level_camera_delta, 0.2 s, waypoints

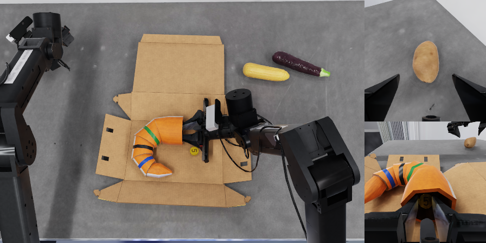R -21 814 385, -95 29 4, 5 2 100, 21. L -400 778 622, -44 71 55, 63 -19 75, 85. Camera 848, -1 89 46, 100 1 0

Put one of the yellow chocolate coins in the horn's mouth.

R496502504501501499479 L500500500500500500501
